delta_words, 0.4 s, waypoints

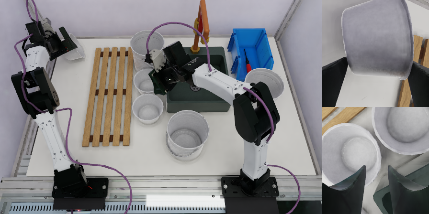R -25 816 532, -65 71 26, 53 17 83, 30. L -442 856 781, 8 62 78, 91 -36 20, 76. Camera 943, -1 88 48, 100 1 0

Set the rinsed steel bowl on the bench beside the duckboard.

R open 1 L right 1 down 5 near 3 tipnear 1 ccw 1 open 11
